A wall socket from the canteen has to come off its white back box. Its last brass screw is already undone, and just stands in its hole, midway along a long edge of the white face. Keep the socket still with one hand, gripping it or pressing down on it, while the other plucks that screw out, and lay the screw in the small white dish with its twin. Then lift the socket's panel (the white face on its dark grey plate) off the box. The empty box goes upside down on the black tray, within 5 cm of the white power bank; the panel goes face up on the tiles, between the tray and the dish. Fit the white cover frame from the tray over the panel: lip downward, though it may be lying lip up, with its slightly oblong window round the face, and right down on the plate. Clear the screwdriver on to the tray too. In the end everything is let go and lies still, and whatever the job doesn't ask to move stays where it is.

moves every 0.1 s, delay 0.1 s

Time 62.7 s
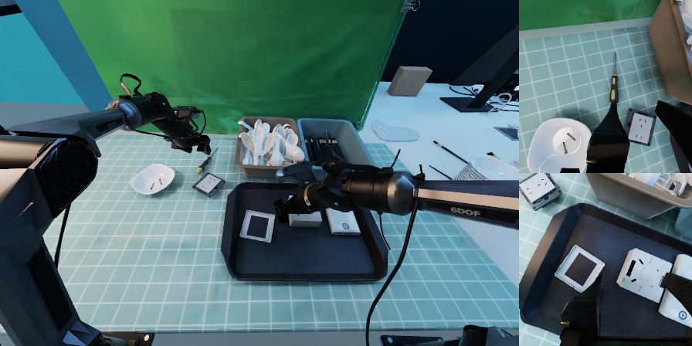C546 R527613325485589542591496541099 L452607375519589540596491474063

R474500495500474501500 L495533514506505507500
R474501495500474501500 L497522509504502504500
R474501495500474501500 L498510507504501502500
R475500496500475501500 L498501507504501501500
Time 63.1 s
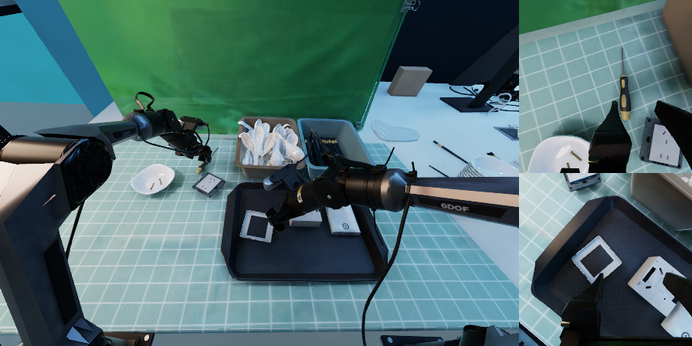C546 R519614322474590534575497566099 L451617377516590542595498469062

R476500496500475501500 L499498507504501501500
R477501495499475500500 L499498507503500501500
R478502494498475499500 L498498507503500501500
R486501495499483500500 L498498506
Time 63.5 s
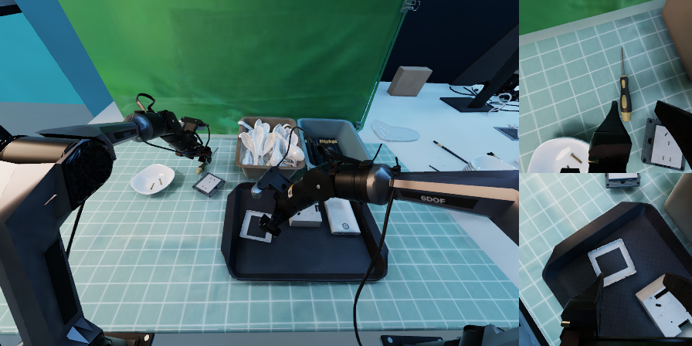C546 R511615320465590524554498584099 L451617377516589542595498468062

R487501495499485500500 L499498505
R487500496499486500500 L499498503
R487500496499485500500 L499498502
R490500497499489500500 L499499502
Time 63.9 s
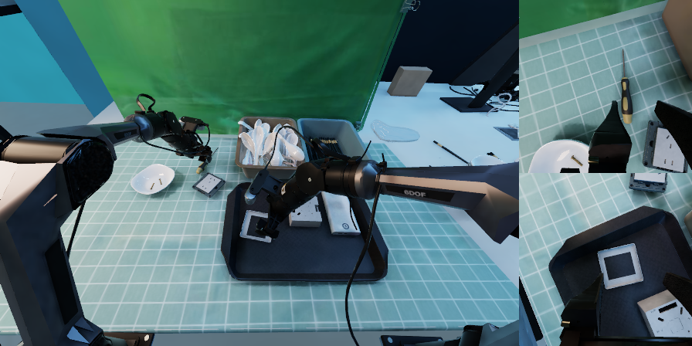C546 R507616319462591517538498593099 L450617378516589544595499468062

R491499497499490500500
R491499497499491501500
R490499497498490501500
R490500496498489501500
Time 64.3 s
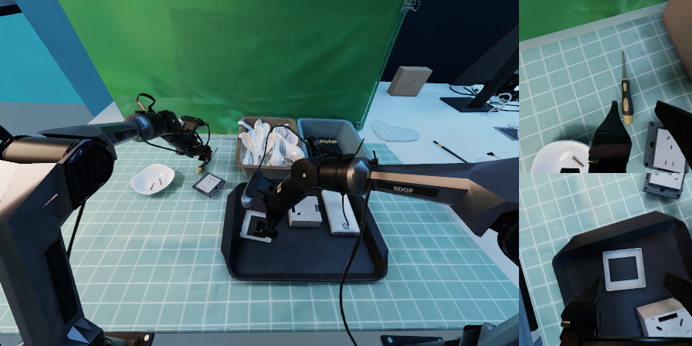C546 R504616318461591512527499596099 L450617379516588544595499468062

R491499496499490500500
R494499497499494500500
R496498499499497501500
R497498499
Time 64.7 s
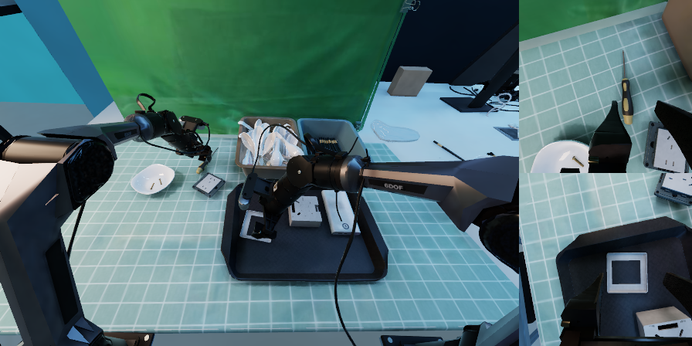C546 R503617317460592508519500598099 L450617379515588544595500468062

R497497499
R497497499
R498498499
R498498499
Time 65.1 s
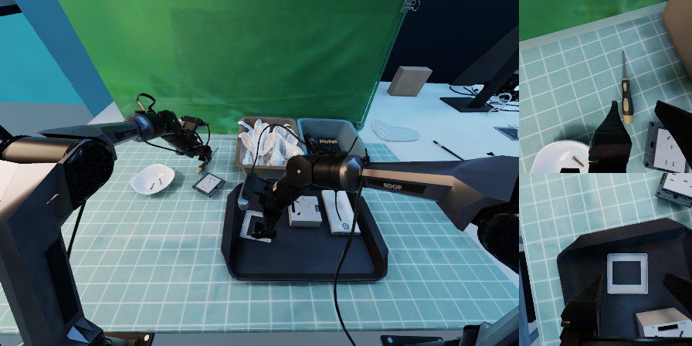C546 R502617317460591507518500598099 L450617379515588544595500468062

hold
hold
hold
hold
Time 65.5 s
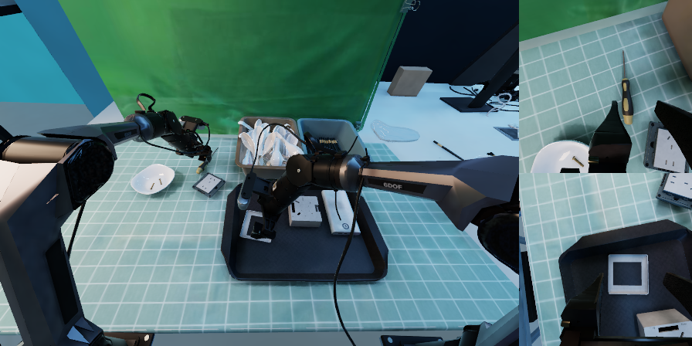C546 R502616317459591507518501598099 L450617379515588544595500468062

hold
R500510501 L501509502500498500494
R500517502 L501517505500497500494
R501518503 L501517505500497500493
R501518502 L502517504500497500492
R501516503 L502514503501498499494
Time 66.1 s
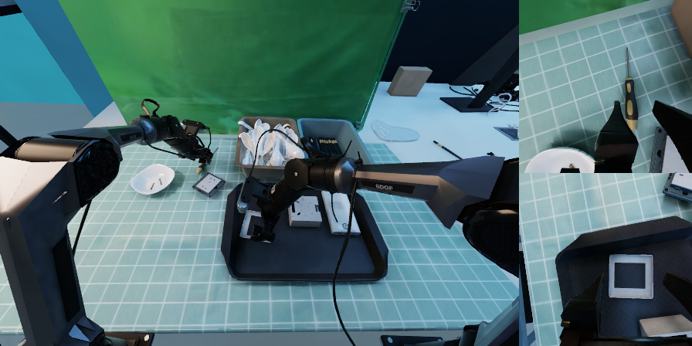C546 R501620316459591505517502599099 L450621380514589544595500469053

R502515503 L502513502
R502514503 L502513501
R502510502 L503511499
R502509503 L503511498
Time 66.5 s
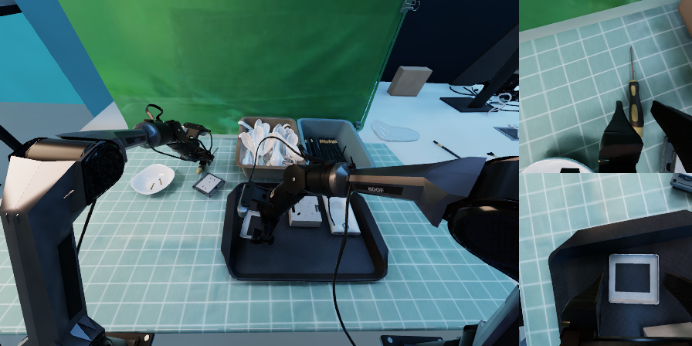C546 R501624316459591505516502599099 L450625381513588546595501470049

R503509502 L503511497
R503510502 L503512497
R503510502 L503513496
R503508502 L503510496
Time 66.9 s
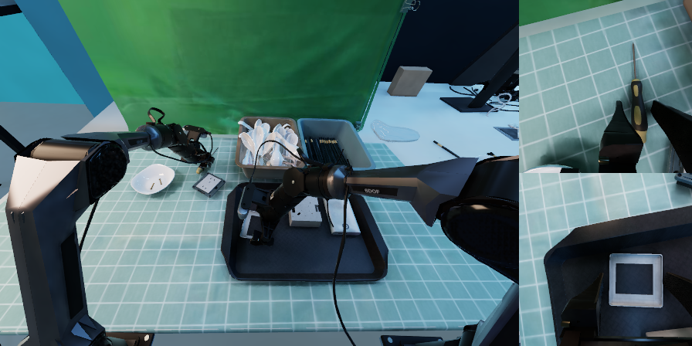C546 R501626316459591505516502599099 L450627381513588546595501470049

R503505503 L503506497
R503504503 L503504497
R503503503 L503503497
R503503502501502499494 L503503497499499499494
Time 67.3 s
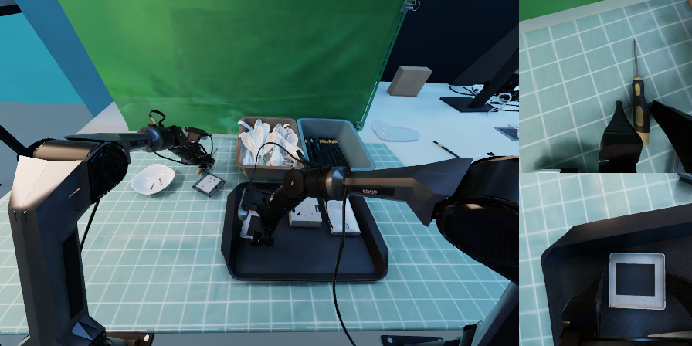C546 R501627316459591505516502599099 L450628381513588546595501470049

R503502502501502499494 L503503497499499499494
R502502502501501499488 L503503498499499499488
R501501501501501500488 L502502498499499499488
R501501500500500500488 L501501499500499499488
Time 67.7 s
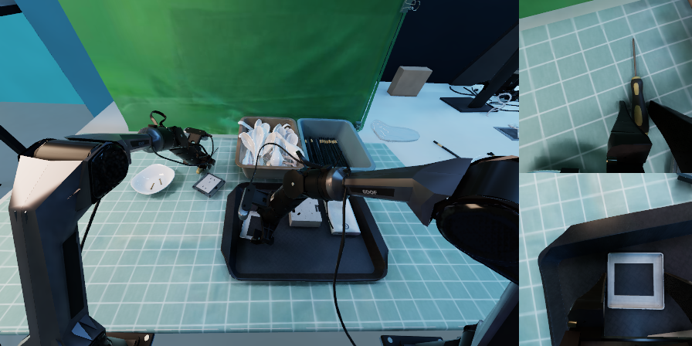C546 R501628317459591506517501598089 L450629380514588545595501470037

R501501500500500500488 L500501499500499500488
R501501500500500500494 L500500500500499500488
R501501500500501500494 L500499500500500500488
R501501500500501500494 L499499500500500500488
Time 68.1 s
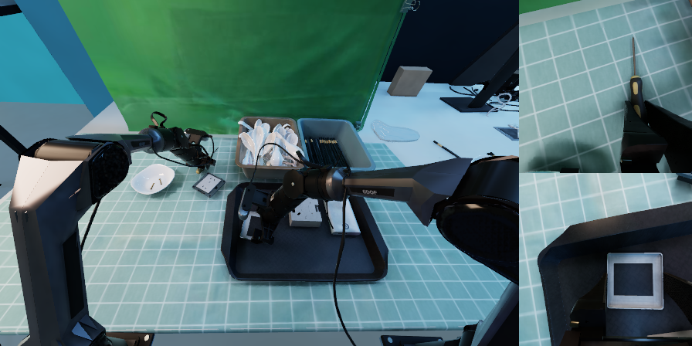C546 R501628317459591506517501598087 L451629380514588545596500471022

R501501500500500500504 L499499500500501501494
L499499500500501501494
L499499500500500500494
L499500500500500500504
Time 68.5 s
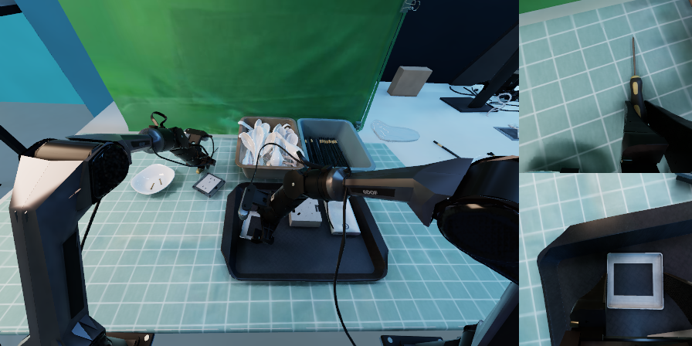C546 R501628317459591507518501598087 L451629380514588545596499471022

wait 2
R501489500 L499490500
R501477500 L499480500
R500466500 L500472500
R498457500 L500464502
R503451500499504502500 L500462503
R510449499498508503500 L500462502
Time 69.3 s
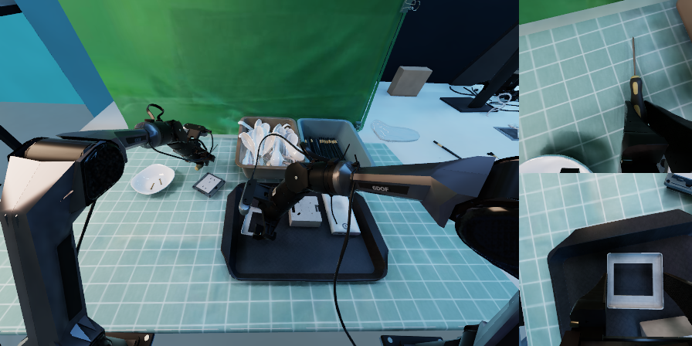C546 R502621317460591507518501598087 L451623380514589544596499471022

R521456499496514504500 L500465488
R527463499495517505500 L500468475501500500500
R524474498495515504500 L499475474
R521478497495514505500 L499483469
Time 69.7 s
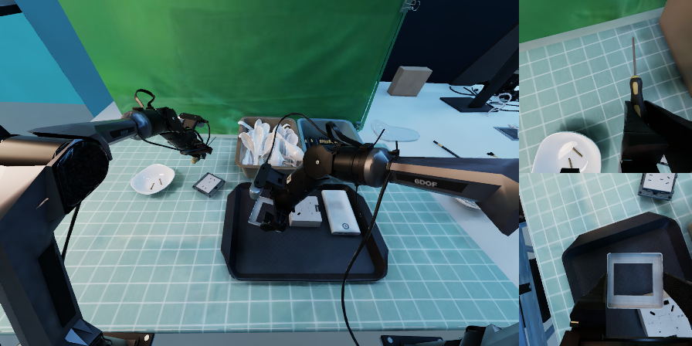C546 R510610318459591509531505595087 L451613376514588545596500470022

R520479496495514505500 L499488464500501500500
R521477495495515506500 L499488459
R514481496496511505500 L500489473
R514481496497512505500 L501488474
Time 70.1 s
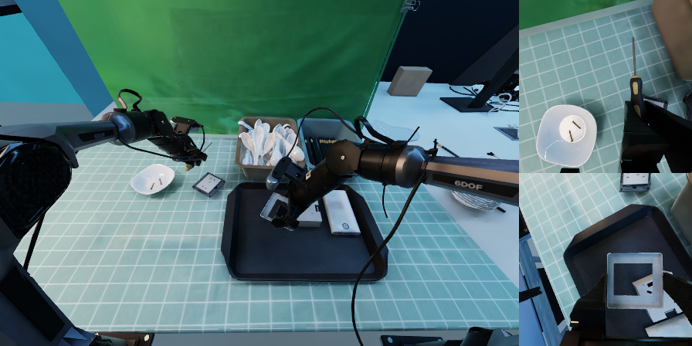C546 R518606317457590512545510589087 L450609363513589543595500470022

R515480496497513506500 L502488470503501499500
R519478496496515506500 L502487462
R513481498497511506500 L503489473
R512482497497511506500 L503489473
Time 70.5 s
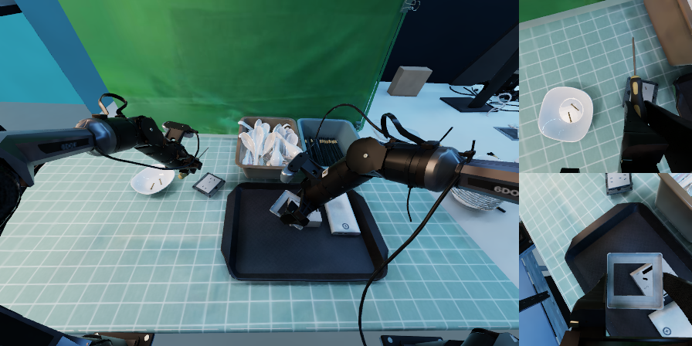C546 R524602317455588515557515581087 L449606352514589543595500469022

R512482496497512507500 L502489469
R514479496497514507500 L502488461502501499500
R509482497498511506500 L503490472
R507482497497511507500 L506491472
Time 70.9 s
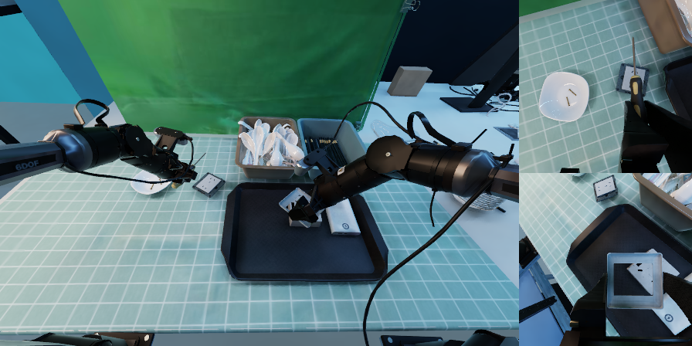C546 R529599317453586519566520572087 L449603341514589544595501468022

R507482496496512508500 L510492468501501499500
R508480496496514509500 L511492461
R507479496495514510500 L518495463501501499500
R506479496494514510500 L525499465
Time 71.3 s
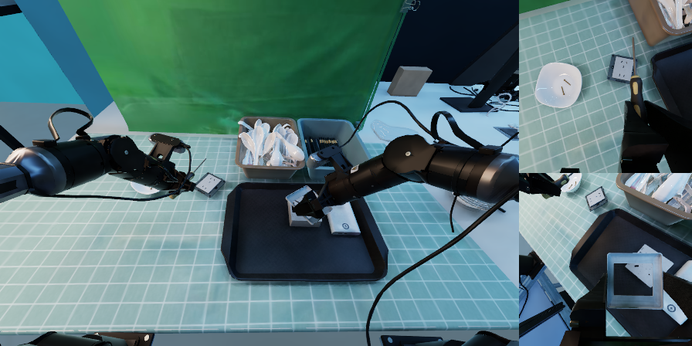C546 R533596316451584523574526562087 L452600330516588545594500467022

R505480496494514510500 L528501468500501499500
R504480495494514510500 L532503477
R503480495494514511500 L536505485501501499500
R502481495494513511500 L537505491
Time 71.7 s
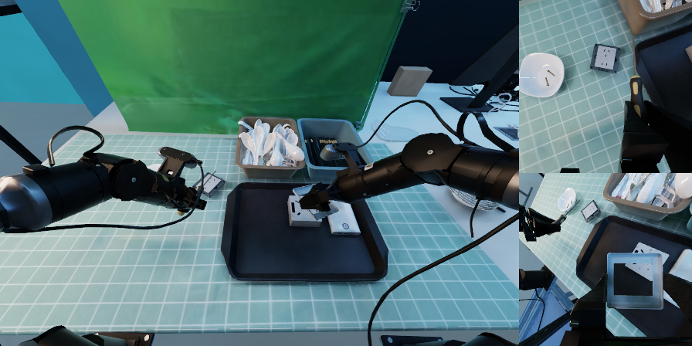C546 R535592316448581527580536547087 L462601320516589544594500465022

R501481495494513511500 L539507495
R500481495494513511500 L541510498
R499481495494513511500 L539510500501500500500
R498481495493513511500 L541507502
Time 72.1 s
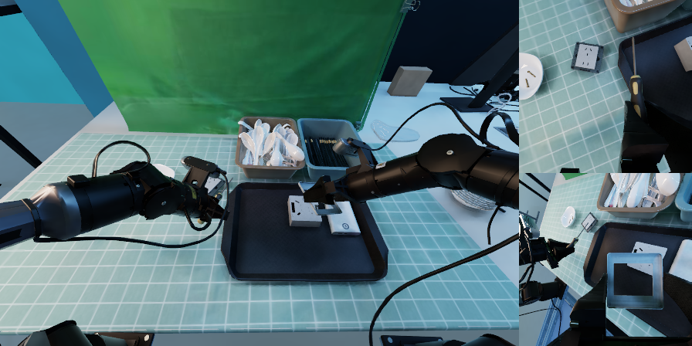C546 R537589316445577531583546532087 L474604316516589543593501464022

R498480495493513512500 L544506503
R498481495494512512500 L543506503502501498500
R498481495494512512500 L543508502502501498500
R498480495493512513500 L544510502
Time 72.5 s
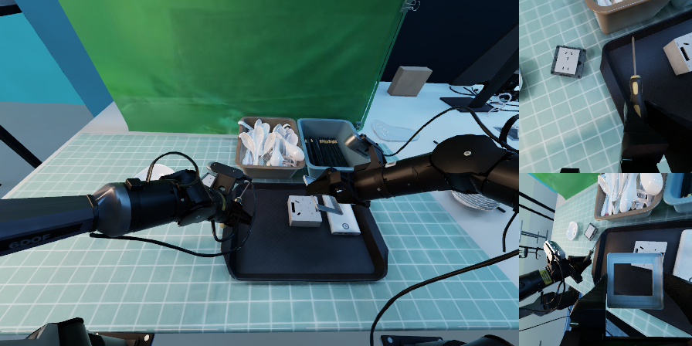C546 R538586315442574534581557515087 L486608316515589544593502463022

R498480496494511512500 L540509502
R498479495493512514500 L532518502
R498478494492513515500 L524527502
R498481494493510512500 L516522502
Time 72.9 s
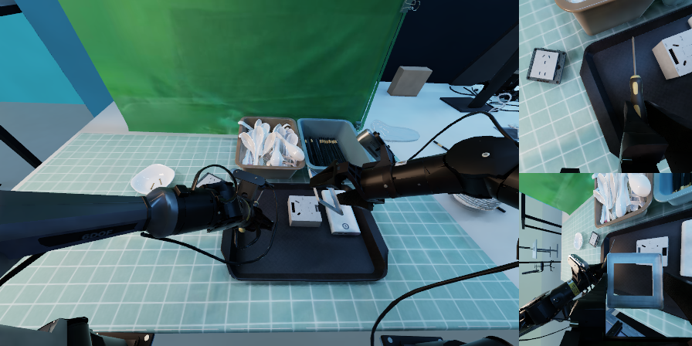C546 R538582315439569538575566499088 L497613316515588544593503463022

R497481495494509512500 L510522501
R497482495494508512500 L504523500
R497482494494508512500 L502525499
R497484494496506509500 L502519499
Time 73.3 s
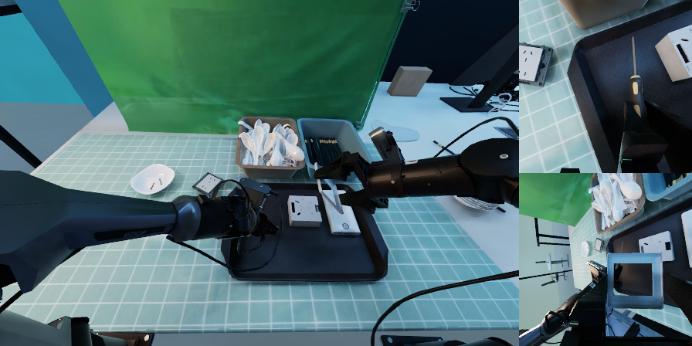C546 R539579315437565541566574485088 L500621317516588545593502463022

R497483494496506510500 L502515499
R497483495496506511500 L502514499
R497482495495506511500 L501514499
R496483495495506510500 L501513498
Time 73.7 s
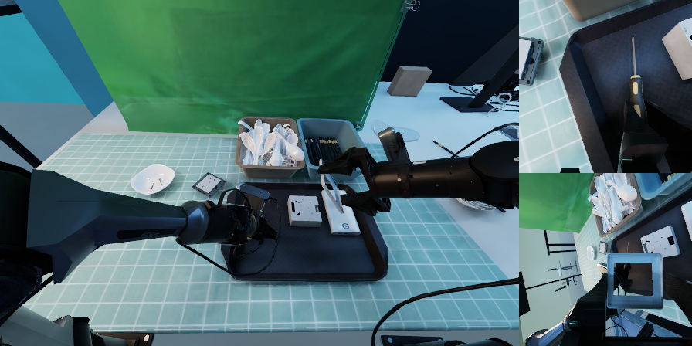C546 R540576315435562544557578476088 L500625317516587546593502463022

R497483494495506510500 L501509498
R497482494495506511500 L501505498
R497481494495507512500 L501503498
R497483494496505511500 L500503498
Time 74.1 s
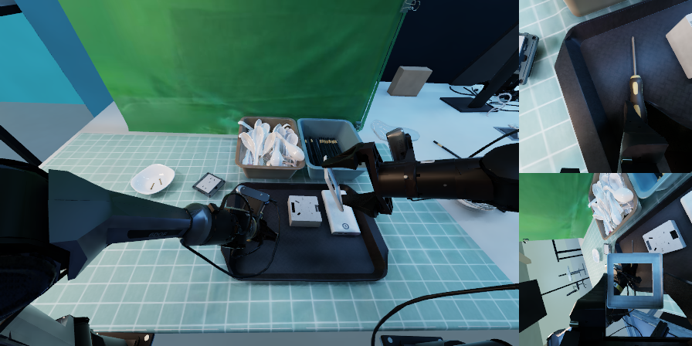C546 R540574314433558546548581466088 L500627317516587546593502463022

R496486495498502508500 L500503498
R496489495500500505500 L500503498
R495490495500499503500 L500502499
R495490495 L501502499
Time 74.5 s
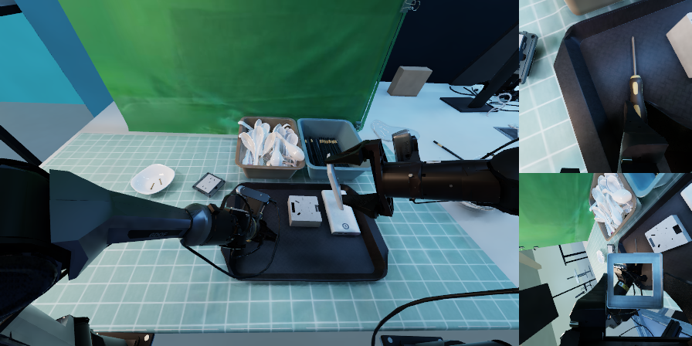C546 R540573314432556548541583461088 L500628317517587546593502463022

R495490496
R496491496
R497493498
R498495499
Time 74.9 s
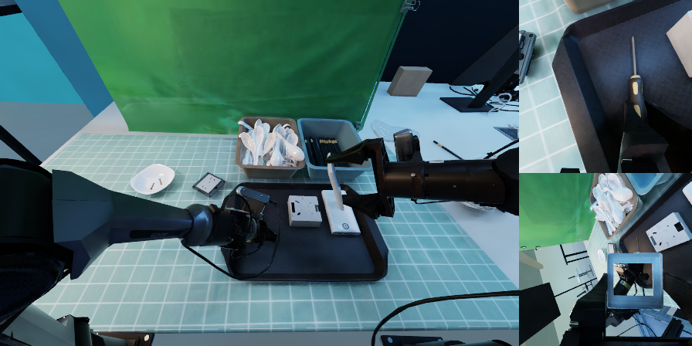C546 R540571313431555548540583461088 L500628316517588545593502463022

R499498500
hold
hold
hold
L500500500500501500524
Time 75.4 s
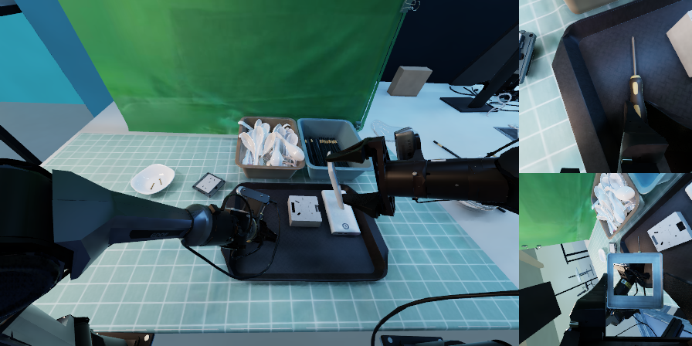C546 R540570313431554548540584462088 L500628316517588545593502463022

L500500500500501500524
L500500500500501500515
hold
hold
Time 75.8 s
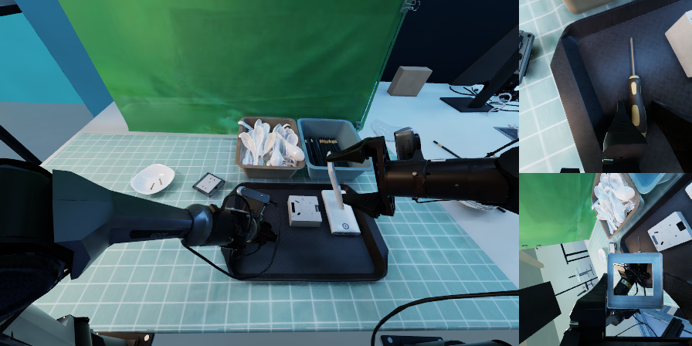C546 R540570313431554548540584462088 L500628316517587545593501462045

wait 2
L499488500
L499476500
L497463499498497498505
L497454500497493496505
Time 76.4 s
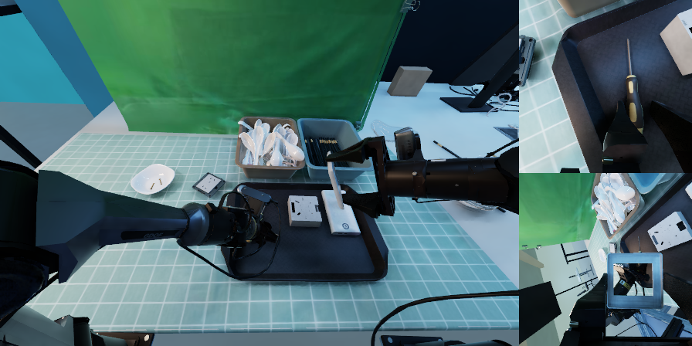C546 R539570313431554548539584462088 L500625316518588544592501460046

L498460500497493495500
L496460498493491492507
L494458496490489489507
L496465497492491490500
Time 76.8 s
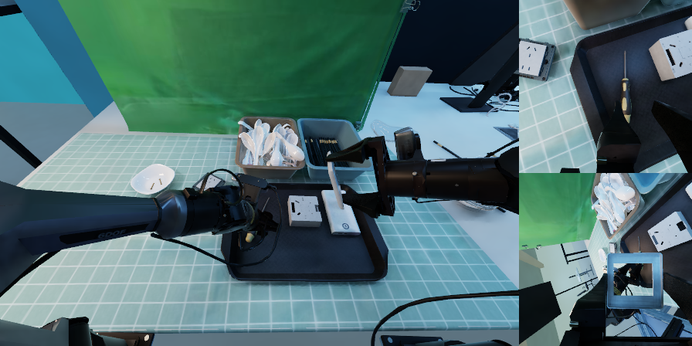C546 R539570313431554548539584462088 L499613315519589541594495467053

L497464495490491488507
L496461495489491486507
R493496499495501506500 L496454493487492482509
R486493499490503511500 L497452492487493479506
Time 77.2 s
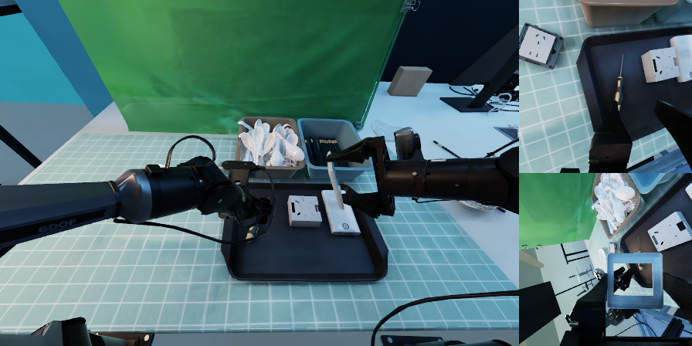C546 R539570313431554547539584462088 L497602314527590534596479479062

R480491499485504516500 L498453492488495478509
R479493499482505518500 L499453492488496477506
R479494500480505518500 L500453492490498476509
R479494499480504517500 L500453491492499475506
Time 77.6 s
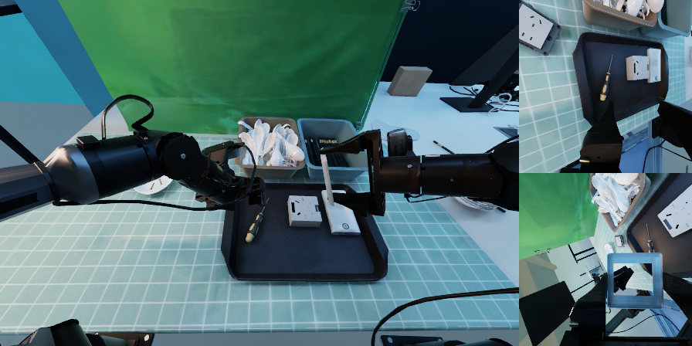C546 R533566312424548544524583450088 L495589312545586524589456491073

R479493500479504517500 L500453491494499474508
R478494499479503516500 L500453492496500474506
R478494499478503516500 L500456491498500474508
R479494499478503516500 L500458490499501474506
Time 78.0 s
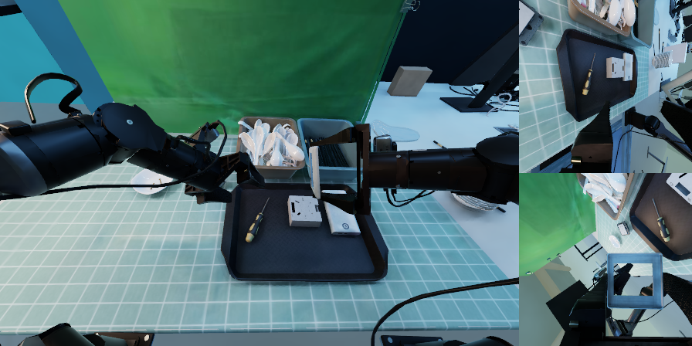C546 R526563312417542538508574434088 L494576311566572521574433497083

R479493499478503516500 L500459490500501473507
R479493500478502515500 L500459490502501473505
R479493500477502515500 L500459490504501473507
R479494499477501514500 L499459491505500474505
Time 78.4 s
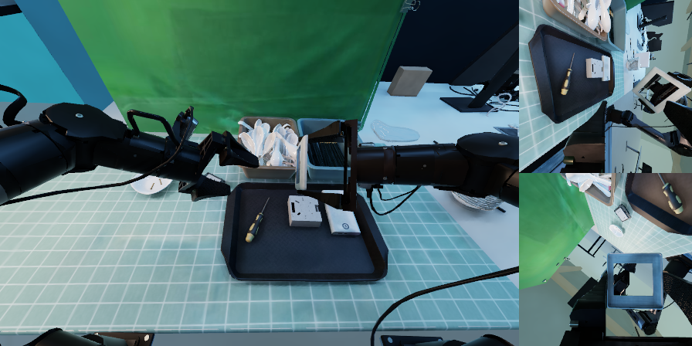C546 R520560311412535532494559419088 L493565309583552523553416498092

R479494499476501514500 L501460492507500474507
R480494499477501513500 L504461493508500475505
R486497499483501510500 L504471494506501481500
R488497500485500508500 L509481497504501489500
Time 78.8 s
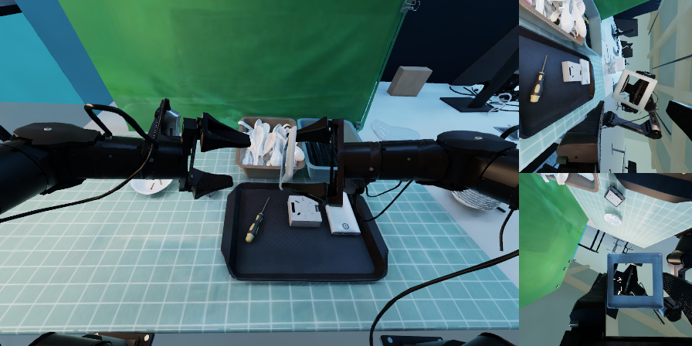C546 R513557311408528526486539409088 L493556309592528527531405494099

R488498500486500507500 L513489498503502494500
R488499500485500507500 L515493500502501497500
R490499499486500506500 L514496503501500497500
R494501500490500504500 L509496503
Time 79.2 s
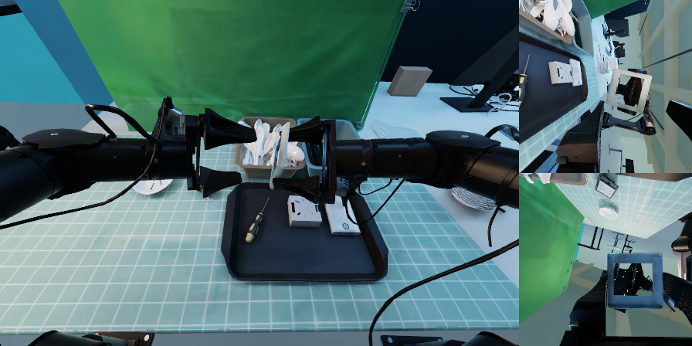C546 R510556311406524523483526405088 L497554308594522527525404491099

R494500500491499504500 L505495503
R492500500490499504500 L503495501
R491499499488499505500 L502495501
R490499499487500505500 L502495500
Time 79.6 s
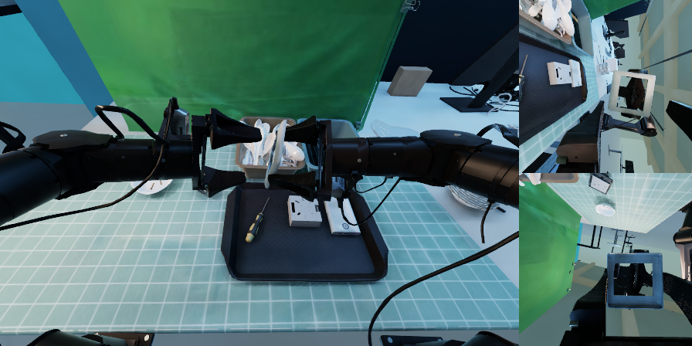C546 R508555311405522521483519403088 L498554309594522528525404492099

R492500499489500505500 L502495500
R495502500492500503500 L502495500
R497503501495500502500 L501497500
R498504501496500501500 L500498500
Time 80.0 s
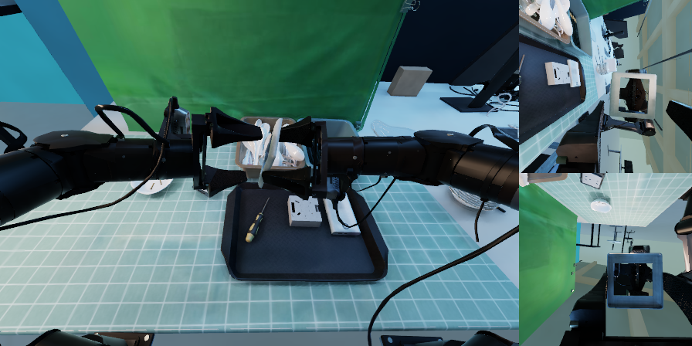C546 R506553310404519520482511402088 L498553309594521528524403492099

R499504501496500500500 L500498500
R499504501496500500500 L500498500
R499504500497499500500
R499503500
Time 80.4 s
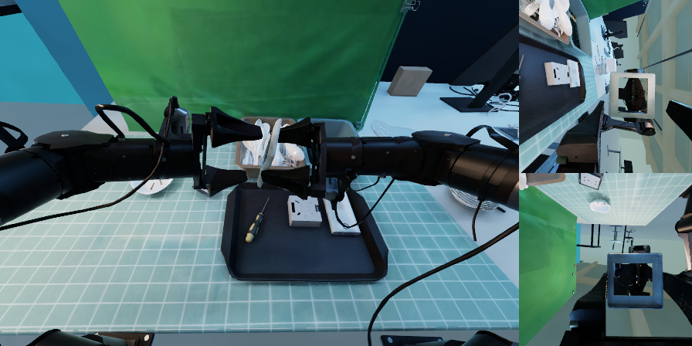C546 R505554311404519520482508402088 L498553309594520528524403492099

hold
hold
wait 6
L503501501501500500500
L506502501502500499500
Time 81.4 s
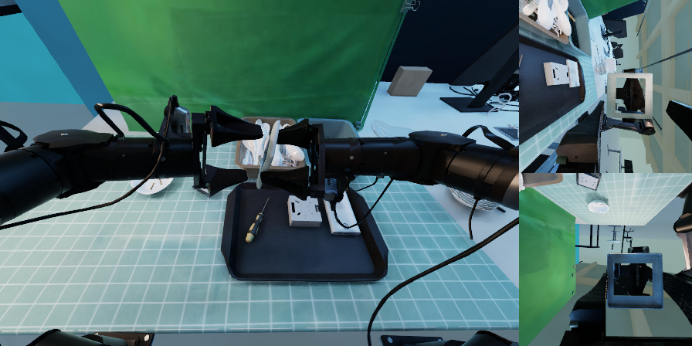C546 R505554311404519518483507402088 L498553309594520527523403491099

L509502503
L509503504502499498500
L509505505
L509505505
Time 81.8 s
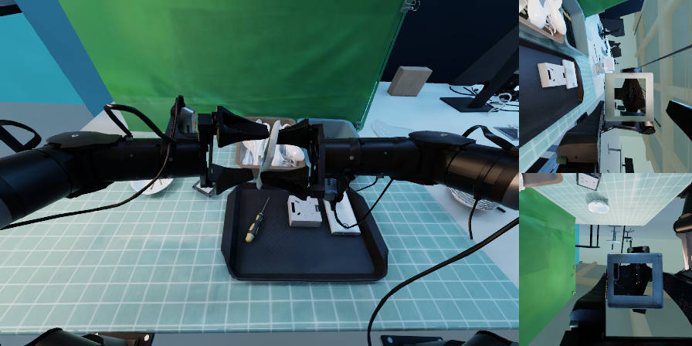C546 R505554311404520518483507402088 L501552309595517526521403488099

L509507505
L508507505
L506505504
L506504504
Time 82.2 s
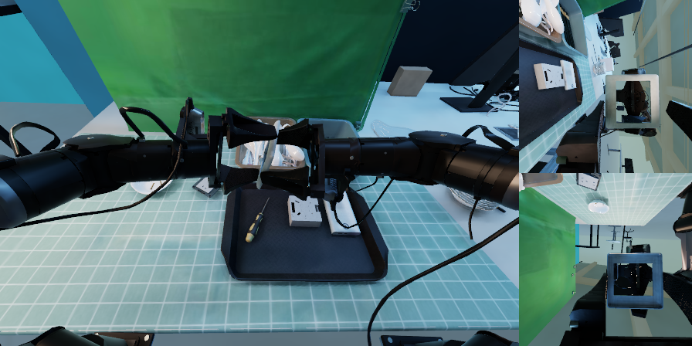C546 R505554311404520518483507402088 L504553310595517526520403489099

L507503504
L507503505
L505502504
L502501504
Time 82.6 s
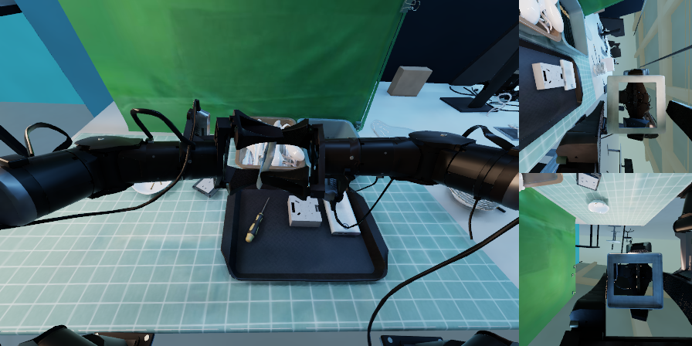C546 R505554311404520518483507402088 L506554310595517526521403489099

L501501503500499501494
L500501502500499501494
L500501502500499501488
L500501502500499501488
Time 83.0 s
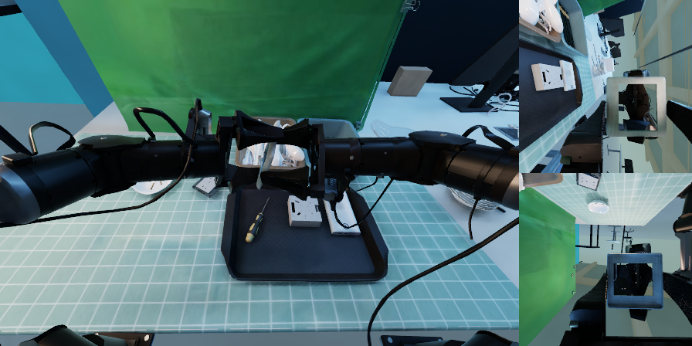C546 R505554311404520518483507402088 L507554311595517527521403489092

L500502501500499501488
L500501501500499501488
L500501501500499501494
L500501501500499501494
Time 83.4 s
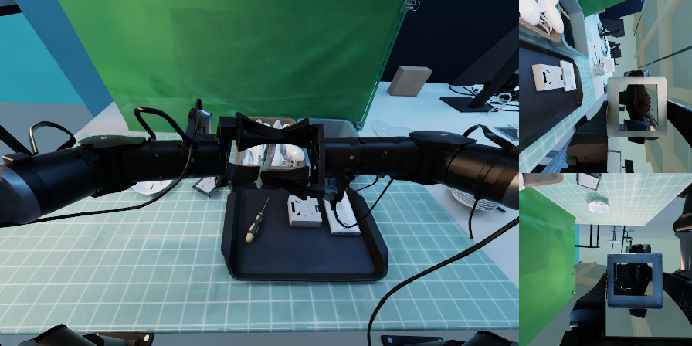C546 R505554311404519518483507402088 L507554311595517527521403489088

L500501500500500500494
L500501500500500500504
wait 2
R500500500500501500514
R500500500500501500513
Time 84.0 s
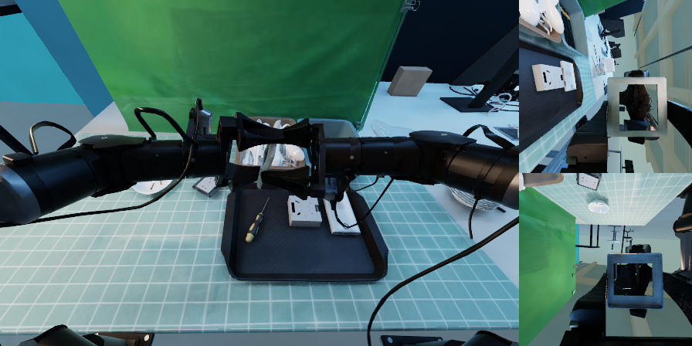C546 R505554311404519518483507402089 L507554311595518527521403489088

R500500500500501500509
L500499498
L500499498
L500499498
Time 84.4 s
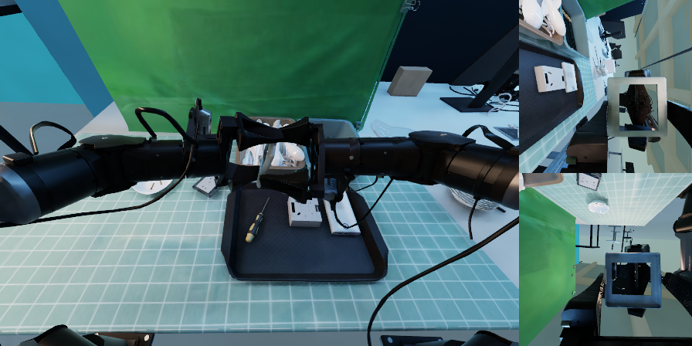C546 R505555311404520519483507402099 L507555312594518528522403489088

R514497497 L500499498
R526494494 L500499498
R538493492500501500500
R542493489500502500500
